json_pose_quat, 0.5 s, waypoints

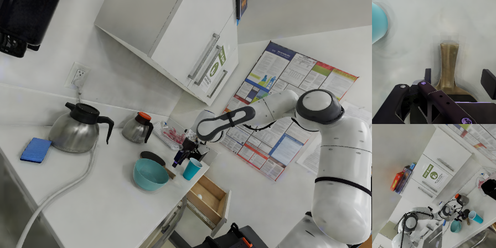R 567 53 85, -2 -1 -100, -44 90 0, 70. Camera 54 670 431, 71 -69 -15, -53 -66 53
{"arm": {"position": [0.567, 0.053, 0.085], "rotation": [0.013, 0.224, -0.975, 0.004], "gripper": 0.070}}

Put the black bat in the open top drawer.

{"arm": {"position": [0.574, 0.055, 0.013], "rotation": [0.001, 0.220, -0.975, 0.000]}}
